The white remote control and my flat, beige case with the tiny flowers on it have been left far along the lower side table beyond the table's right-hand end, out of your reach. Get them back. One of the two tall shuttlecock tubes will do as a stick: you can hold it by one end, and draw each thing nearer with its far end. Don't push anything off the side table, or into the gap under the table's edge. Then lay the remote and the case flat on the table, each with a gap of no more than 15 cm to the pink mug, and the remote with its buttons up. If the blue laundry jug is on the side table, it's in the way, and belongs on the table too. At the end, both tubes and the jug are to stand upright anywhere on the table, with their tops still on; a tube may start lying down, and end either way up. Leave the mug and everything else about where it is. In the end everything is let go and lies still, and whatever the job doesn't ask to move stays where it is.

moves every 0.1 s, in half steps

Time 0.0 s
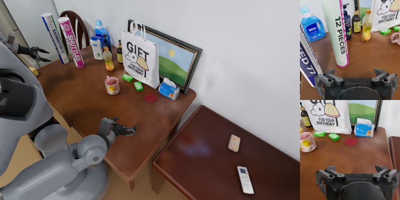C549 R478676366533558574591503458102e379635258 L328671499570558541546506411102e264647382

L515494514505492493500
L528490529508484488500
L547486539511478480500
L556480549516472476500
L562478553516470473500e576546474
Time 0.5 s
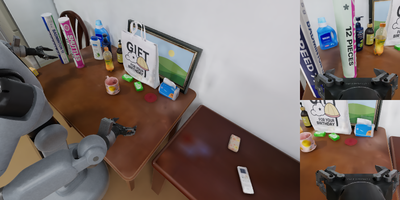C549 R478676366533558574591503458102e379635258 L336668509568542560564506423102e277657377

L563474554519470473500e570536477
L564476553517470474500
L567476553516470470500
L542482530511484482500e543516495
L515498505502496496500e492496499
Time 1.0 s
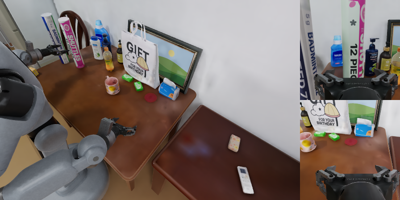C549 R478676366533558574591503458102e379635258 L349663520559521578580501440102e295665374

L497504500
hold
hold
hold
L521494527
L540492552
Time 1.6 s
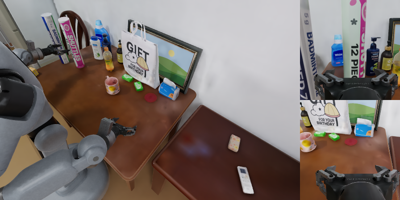C549 R478676366533558574591503458102e379635258 L351663523558522578580501440102e294665377

L552494566e480510581
L549508566e473502582
L540514552
L534510542
L515506524e492498531
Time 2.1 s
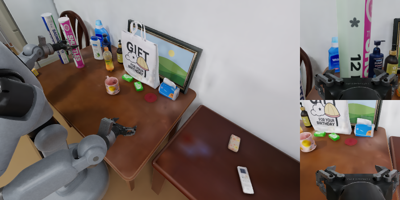C549 R478676366533558574591503458102e379635258 L362663537559521578580501440102e292667393

L504504507e485494513
L498506501
hold
hold
hold
hold
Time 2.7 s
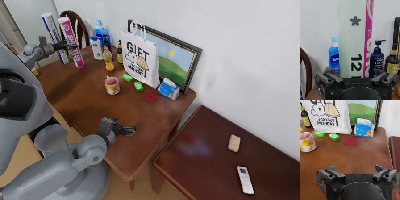C549 R478676366533558574591503458102e379635258 L362663537558522578580501440102e291667395

L500500500500500500460
L500500500500500500460
L500500500500500500460
L500500500500500500460
L500500500500502500460
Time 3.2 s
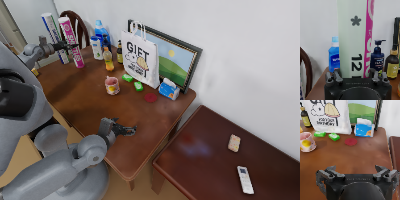C549 R478676366533558574591503458102e379636258 L362663537559522578580501440068e290667395

L500500500500502500460
L500500500500500500460
R514494528 L502466499
R527486553 L500430497
R540476579503500497500e596548510 L535404473503516497490
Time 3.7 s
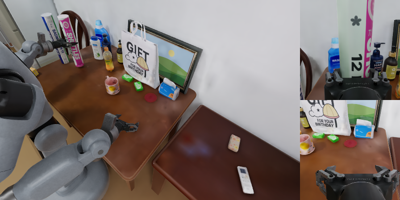C549 R482674373533558574590503457102e389640259 L363657536560523576578500438068e289666398

R546474593505500496500e640514484 L568400447506530498490e447474543
R544476600 L590418427504540499490e437466549
R544480597499498496500 L599436416501544502490
R543480595 L604444412501546502490
R543478595500498497500e661478533 L604440415503546500490
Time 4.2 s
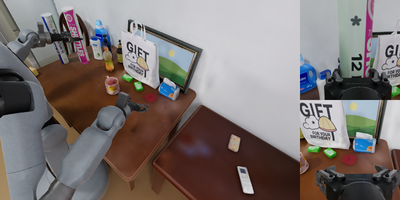C549 R494668397535556575590502456102e429638259 L386639517584522550551500414068e279659411

R543470595 L604446412502544499490e467460581
R540462595502498496500 L604452412502542499490e471456586
R527446593500496494500 L604462412501538502490
R515438588e624446564 L606466411501534502490
R498420574499496496500e611430555 L607472407502532499490e517472578
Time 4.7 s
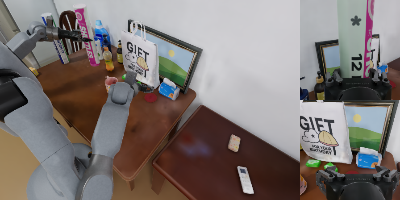C549 R500656420535555576590502457102e462629274 L414629495596521518519500402068e279652431

R483412563499494496500 L609474403502530499490e520470578
R464402547499492496500 L604488407501524502490
R452402533500490497500e563416533 L607492404502522499490
R443402517499490496500 L607494404502520499490e566500554
R441404509497492497500 L607496407500518500490e570494553
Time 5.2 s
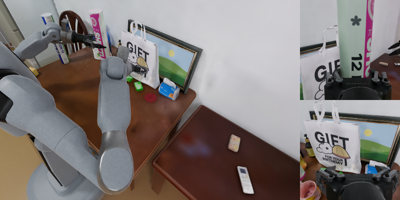C549 R488633429529557577593502463102e479611283 L442626471598521499499501400068e292651446

R433404505499492498500 L601504412500518500490
R436404503499492496500 L601512412500516500490
R436406503499492496500 L596524422500512500490
R438406501499492496500 L590528424500510500490e572502519
R435404504500492497500 L587536430500508500490e564498519
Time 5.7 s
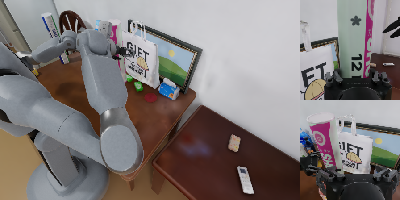C549 R471611429524559577595502469102e486593290 L467631450597521487487501401068e311653452

R435404504500492497500 L584540432500508500490
R463440503500494497500e510452523 L550526460
R491476502e501476504 L515508493
L502496509
L501496504
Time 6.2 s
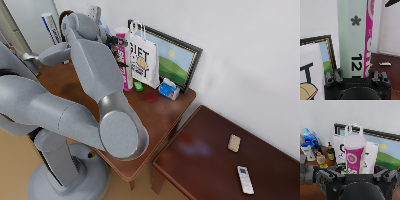C549 R464601430522559578596500472102e489585295 L475636442596522484484500401068e319654452

L501496504
L501496504
L500496503
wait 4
R509508532
R518518564
R520522581
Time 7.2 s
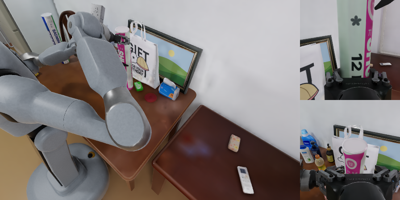C549 R467603438523558578596500472102e491586302 L475636443596521485484501401068e319654452

R521520582
R519514568e510482555
R515510553e506470537
R511500528500500497460
R504498510502500499460
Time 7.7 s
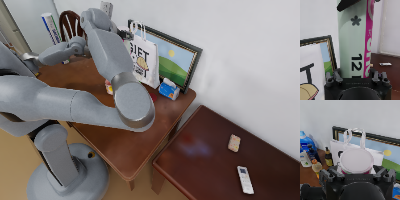C549 R471605451522559578596500472084e493583313 L475636443596521485484501401068e319654452

R498498501500500500460
R500500500500500500460
R500500500500500500460
R498500501500500500460
R498500501500500500460
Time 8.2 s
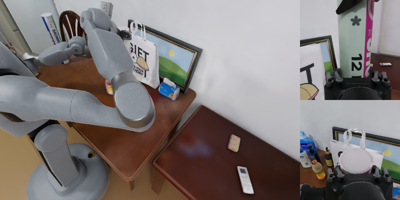C549 R471605451522559578596500472068e493583313 L475636443597521485484501401068e319654452

hold
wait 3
L500500500500500500527
L500500500500500500527
L500502500500500500523
L500504500500500500508
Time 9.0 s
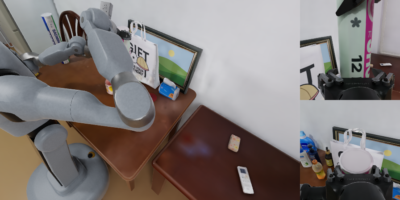C549 R471605451522559578596500472068e493583312 L475635443597521485484501401093e318654452

hold
L500504500
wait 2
R529504485500506497490 L467496505
R557506471503512495490 L433488511
R587512454505518493490 L399478518500500500507e394462518
R599516446506520495490e480504419 L383474517500500500507e370446518
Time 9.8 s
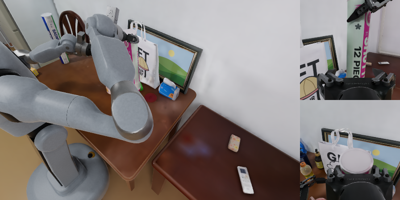C549 R484607445532556577593498463068e491585304 L460634446596522485485500401097e303649453

R612518440505522493490e476504417 L376486528503494500506
R617516436505524490490 L376496528503492500500
R617516436506524492490 L377508532501492502500
R617520436505524493490 L378512537500490503500e359388472
R619520436506526492490 L378516540500490503500e366370465
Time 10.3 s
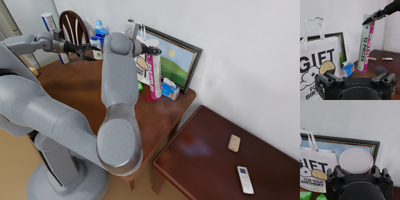C549 R514610429552548571583494444068e485587286 L427635457597523493493500400101e267629446

R619520436508524493490 L380516538501490504500
R617526436506524495490 L378520537501490504500
R621524435505526493490 L377518538501490504500
R618526437505524493490 L376518547500486503500
R619528436506524492490 L377514551500486503500e464520361
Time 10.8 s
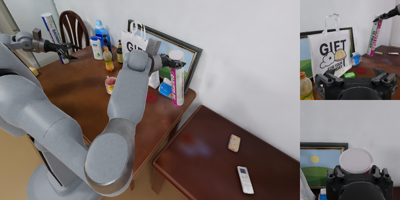C549 R545615413569539561568493427068e480589278 L396640466597526502502501400101e246617422

R620530433506526492490 L428510533500490503500
R618532435505526493490 L478502517
R618532437503524492490e501520504
R618532437505524490490e505526509
R615536437508524493490
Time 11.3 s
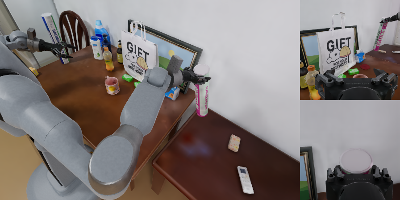C549 R575622397584530545549493413068e480592278 L390640469596527505505501400101e244619413

R615536437505524493490
R618534437506526492490
R618538437506526492490
R617540436503524492490
R617538436503524492490e517544547
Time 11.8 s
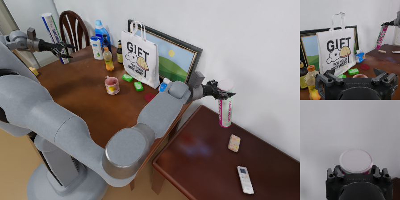C549 R604631382594521527529495404068e484598287 L390640469596526505505501400101e244619413

R617538436506526492490e517552557
R617540436508526493490
R618538435506524492490
R620534430505526490490
R571520454503516495490
